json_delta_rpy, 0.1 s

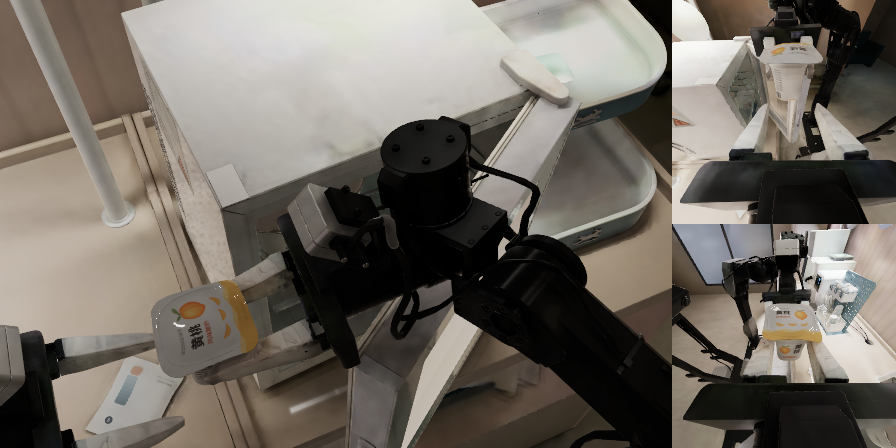R 228 -60 505, 6 99 -14, 100 -6 -1, 41. L 229 -9 474, -5 -98 -17, -100 5 -1, 65. Camera -7 -48 956, 52 -25 -82, -42 -91 1

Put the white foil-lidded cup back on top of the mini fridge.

{"right": {"position": {"x": 2.9, "y": -6.6, "z": 1.5}, "rotation": {"roll": 0.0, "pitch": 0.1, "yaw": -0.3}, "grip": 0.33}, "left": {"position": {"x": -5.4, "y": -3.6, "z": -10.3}, "rotation": {"roll": 0.5, "pitch": 0.1, "yaw": 0.7}, "grip": 0.59}}
